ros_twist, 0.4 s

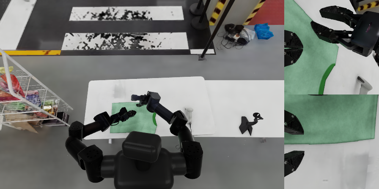R 536 36 52, 22 39 -89, 98 -8 21, 35. L 431 67 58, 37 -72 -58, -89 -46 1, 0. Camera 7 -4 1405, 41 0 -91, -4 -100 -1

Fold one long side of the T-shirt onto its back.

right_twist: {linear: {x: 0.004, y: 0.000, z: -0.001}, angular: {x: -0.02, y: 0.00, z: -0.01}}
right_gripper: {position: 0.035}
left_twist: {linear: {x: -0.002, y: -0.006, z: -0.004}, angular: {x: -0.01, y: -0.01, z: -0.02}}
left_gripper: {position: 0.000}
